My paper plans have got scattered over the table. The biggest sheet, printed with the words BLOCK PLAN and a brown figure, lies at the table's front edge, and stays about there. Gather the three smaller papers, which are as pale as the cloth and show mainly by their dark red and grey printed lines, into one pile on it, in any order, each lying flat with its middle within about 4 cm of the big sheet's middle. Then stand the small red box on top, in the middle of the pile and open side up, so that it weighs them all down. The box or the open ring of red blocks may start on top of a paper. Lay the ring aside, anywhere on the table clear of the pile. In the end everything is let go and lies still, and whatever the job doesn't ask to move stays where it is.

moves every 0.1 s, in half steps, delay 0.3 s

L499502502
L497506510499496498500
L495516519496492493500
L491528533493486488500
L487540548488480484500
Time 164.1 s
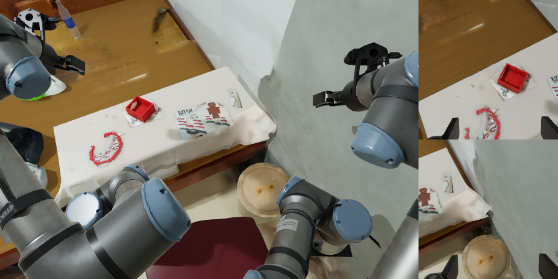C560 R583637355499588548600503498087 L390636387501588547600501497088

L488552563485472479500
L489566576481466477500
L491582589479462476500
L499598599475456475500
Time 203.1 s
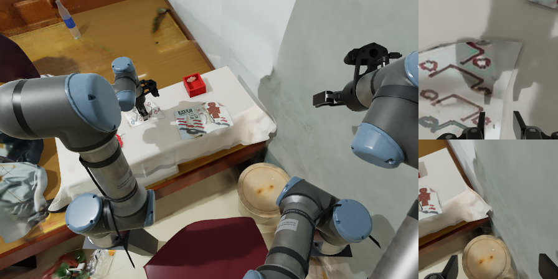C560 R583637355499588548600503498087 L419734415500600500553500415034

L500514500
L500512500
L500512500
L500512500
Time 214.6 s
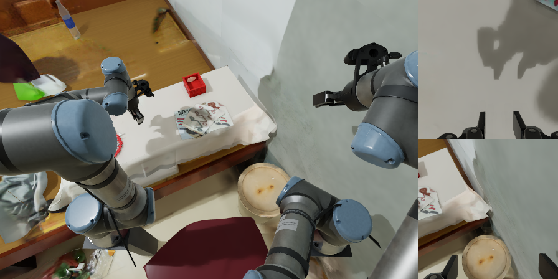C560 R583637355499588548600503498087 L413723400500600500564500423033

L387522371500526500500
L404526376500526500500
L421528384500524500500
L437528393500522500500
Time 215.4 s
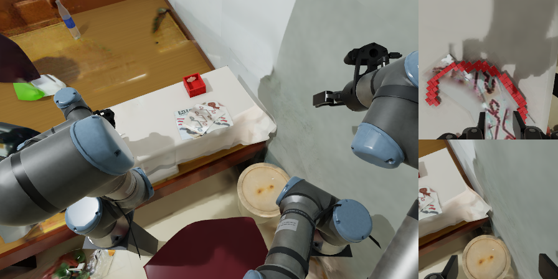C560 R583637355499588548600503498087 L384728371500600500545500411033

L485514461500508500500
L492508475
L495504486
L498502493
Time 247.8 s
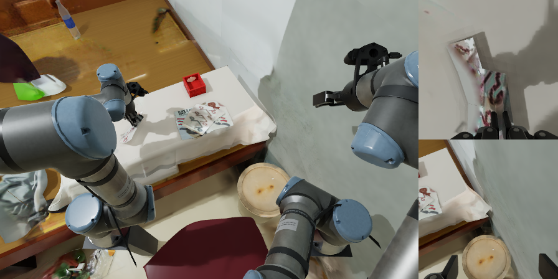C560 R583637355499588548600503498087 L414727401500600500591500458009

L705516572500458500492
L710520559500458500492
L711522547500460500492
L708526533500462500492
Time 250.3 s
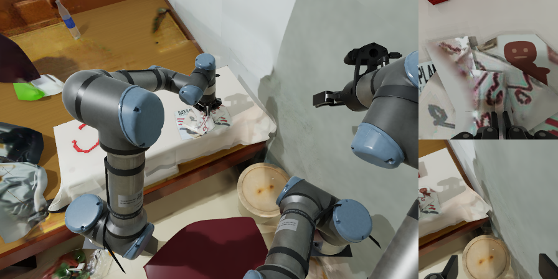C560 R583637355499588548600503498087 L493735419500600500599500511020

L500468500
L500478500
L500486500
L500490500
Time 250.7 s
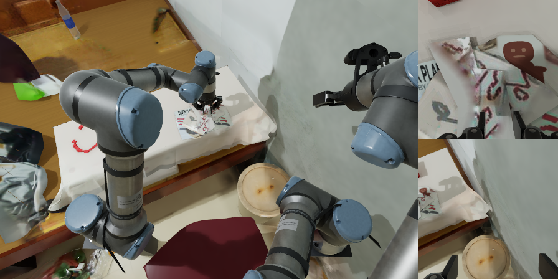C560 R583637355499588548600503498087 L493731419500600500599500511033

L500494500
hold
hold
hold
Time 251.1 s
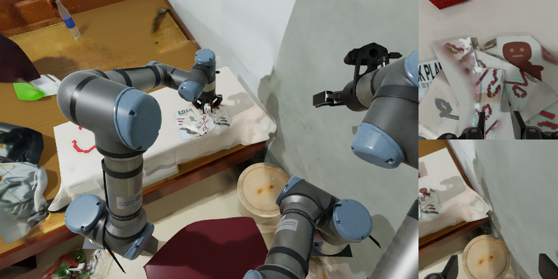C560 R583637355499588548600503498087 L493729419500600500599500511034

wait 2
L489498528500496500500
L458488597500484500500
L410474681498468501500
L358464746498454501500
L373470711498460501500
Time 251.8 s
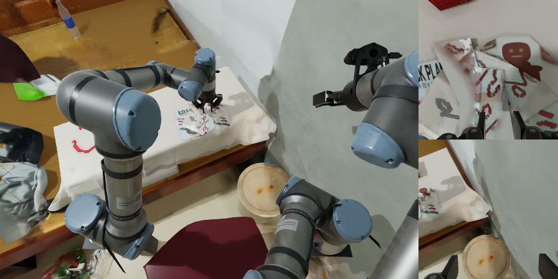C560 R583637355499588548600503498087 L493729420500600501599500511034

L352470712500458500500
L369476669500466500500
L400484621500474500500
L433492576500484500500
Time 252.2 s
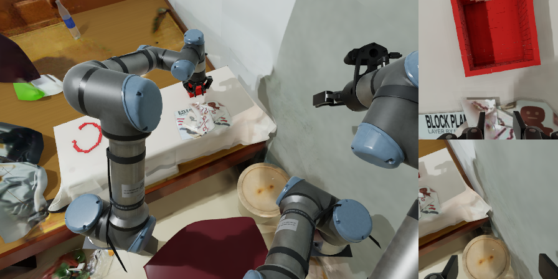C560 R583637355499588548600503498087 L481725444500600500597500526034

L463498540498490499500
L480500520
L490502508
L495502503
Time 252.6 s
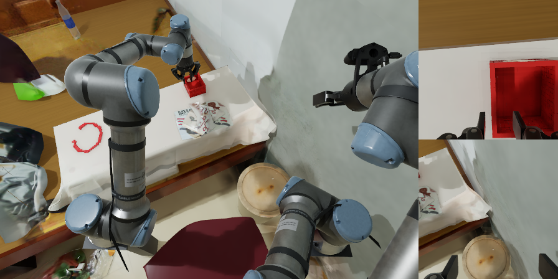C560 R583637355499588548600503498087 L468722460500600500593500537034

hold
hold
hold
hold
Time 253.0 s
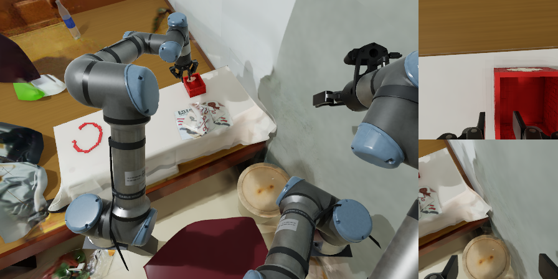C560 R583637355499588548600503498087 L467722462500600500592500538034

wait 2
L502510499
L502518499
L504526499
L504530499
L502526499
L502524499
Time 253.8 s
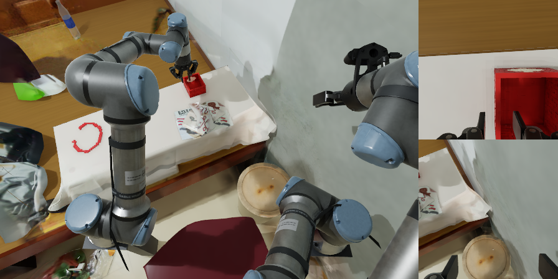C560 R583637355499588548600503498087 L467723462500600500592500539034

L501524498
L501524498
L501522498
L500522500
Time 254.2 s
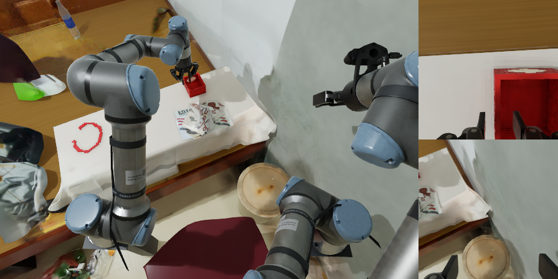C560 R583637355499588548600503498087 L467726462500600500592500539034

L500520500
L500518500
L500516500
L500514500
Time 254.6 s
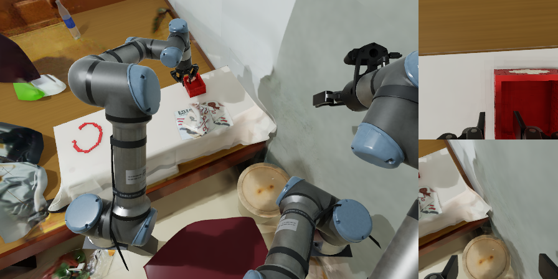C560 R583637355499588548600503498087 L467729462500600500592500539034

L501514498
L501512498
L501512498
L500510500
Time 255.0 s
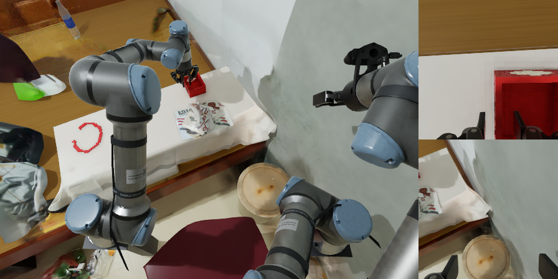C560 R583637355499588548600503498087 L467731462500600500592500539034

L500510500
L500510500
L500510500
L500510500
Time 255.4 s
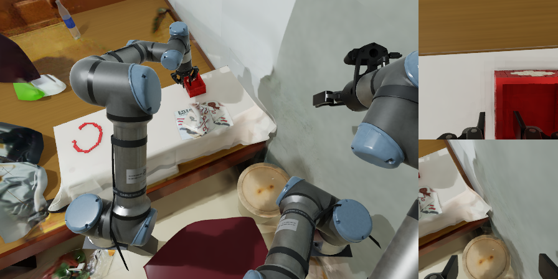C560 R583637355499588548600503498087 L467732462500600500592500539034

L501510498
L501510498
L501510498
L500510500
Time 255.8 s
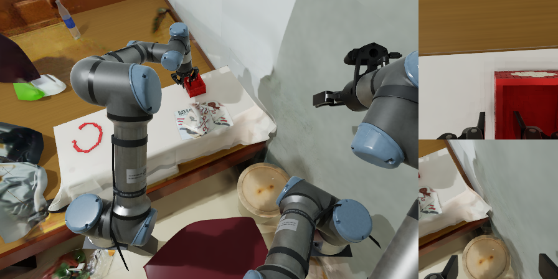C560 R583637355499588548600503498087 L467733462500600500592500539034

L500506500
L500504500
hold
hold
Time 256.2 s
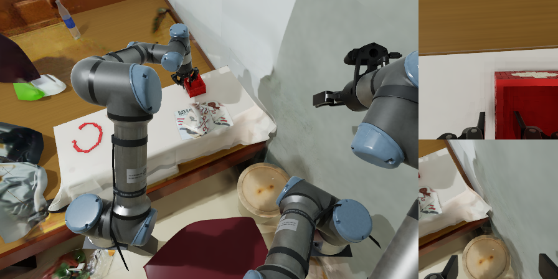C560 R583637355499588548600503498087 L467734462500600500592500539034

hold
L500502500500500500466
L501502498500500500466
L501502498500500500466
L500500500
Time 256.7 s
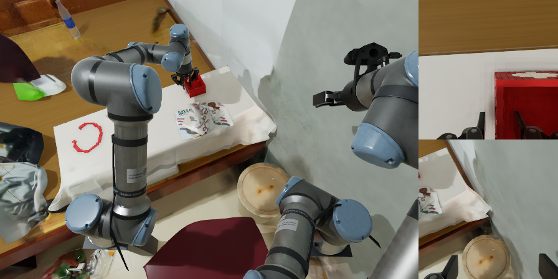C560 R583637355499588548600503498087 L467734462500600500592500539034

L500500500500500500481
L500498500500500500493
L500498500500500500493
L500498500500500500493
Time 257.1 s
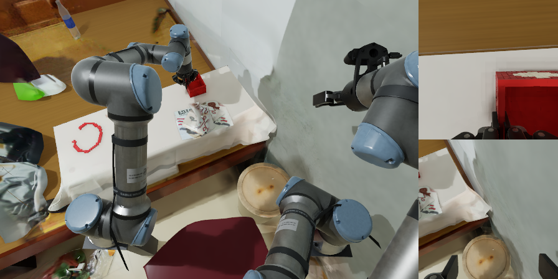C560 R583637355499588548600503498087 L467735462500600500592500539007

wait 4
L500488500
L500476500
L502464501
L502466501
L502462499
L502460494
L502456492
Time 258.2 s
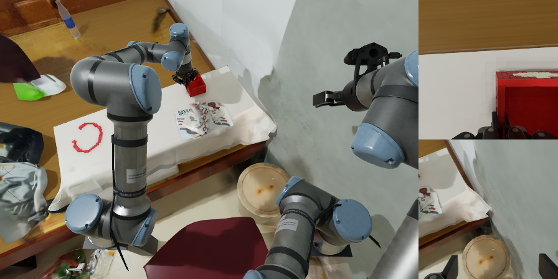C560 R583637355499588548600503498087 L467732461500600499592500539007

L502462494
L501472496
L502482499
L502490501
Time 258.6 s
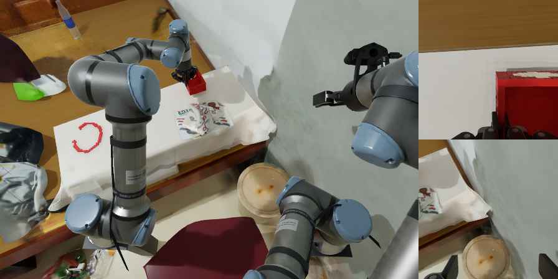C560 R583637355499588548600503498087 L467728460500600499592500539007

L501494502
L501496502
L499496502
hold
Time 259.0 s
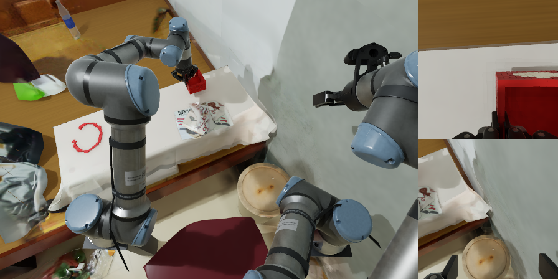C560 R583637355499588548600503498087 L467726460500600499592500539007

hold
hold
hold
hold
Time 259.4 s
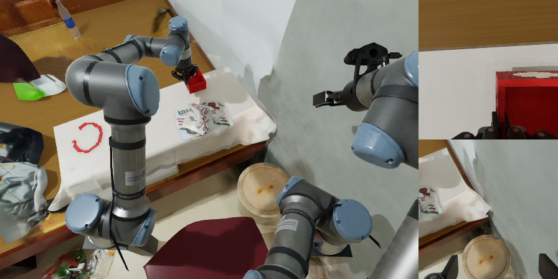C560 R583637355499588548600503498087 L467725460500600499592500539007

L507502481
L526502432
L548506364500502500493
L564510293
L568516245500504500493
L551514288
L540518291
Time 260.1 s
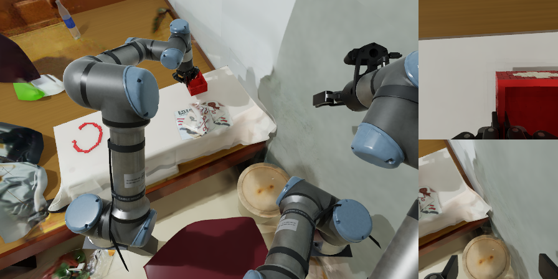C560 R583637355499588548600503498087 L470725453500600500592500538007

L527516333
L517512380
L510508422
L505506458
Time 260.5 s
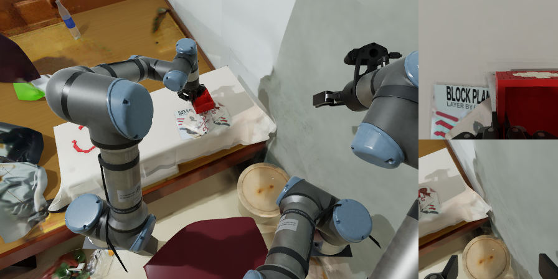C560 R583637355499588548600503498087 L477727427500600500593500537007

L502504478
L501504490
hold
L499500504
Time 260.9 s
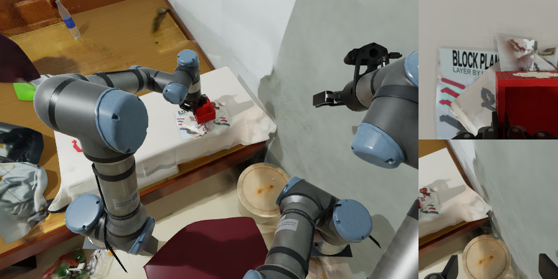C560 R583637355499588548600503498087 L478728415500600500593500537007

L500500508
L500500508
L500500508
L498500506
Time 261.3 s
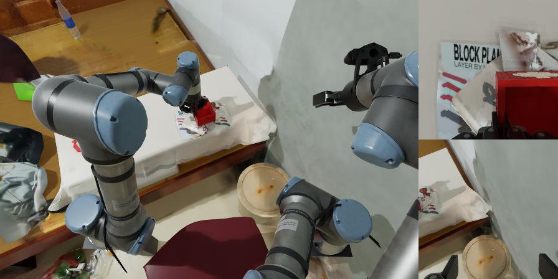C560 R583637355499588548600503498087 L479728413500600500593500537007

hold
hold
hold
hold
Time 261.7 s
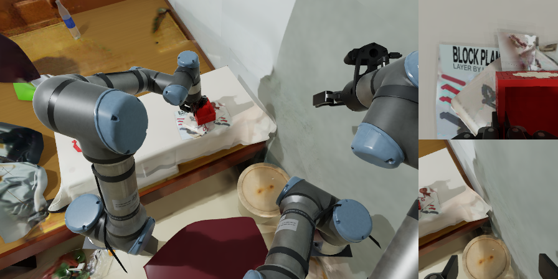C560 R583637355499588548600503498087 L479728414500600500593500537007

hold
L501502498
L501506498
L501508498
L501510498
L501510498
L500510500
L500510500
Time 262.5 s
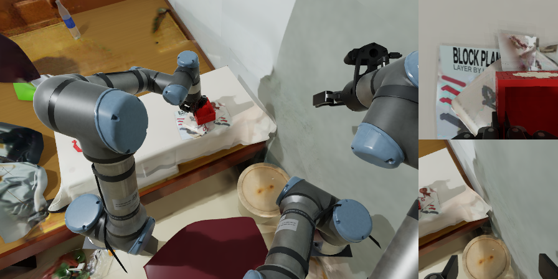C560 R583637355499588548600503498087 L478728415500600500593500537007

L500510500
L500510500
L501510498
L501510498
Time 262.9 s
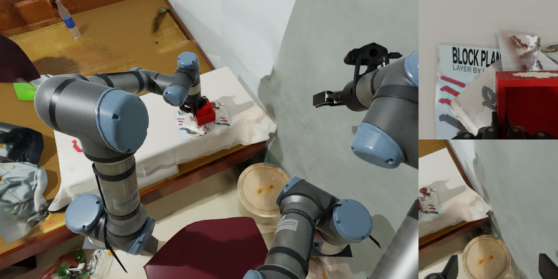C560 R583637355499588548600503498087 L478729415500600500593500537007

L501510498
L500510500
L500508500
L500506500
